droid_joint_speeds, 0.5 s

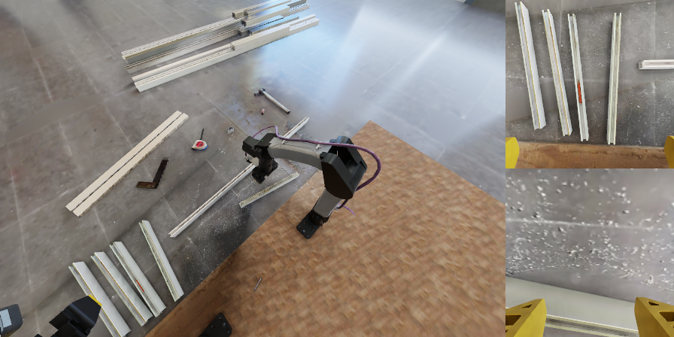R joints 8 102 70 -61 0 5, 298 -267 75, -5 -1 -100, 6 -100 0, 57. L joints 13 77 98 -84 6 11, 272 356 325, 48 1 -88, 2 -100 0, 93. Camera 128 -32 729, 32 -30 -90, -68 -74 0

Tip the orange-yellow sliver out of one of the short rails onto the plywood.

[0.07, -0.21, -0.27, 0.05, 0.00, -1.12, 0.38, 0.00, 0.00, 0.00, 0.00, 0.00, 0.00, 0.00]
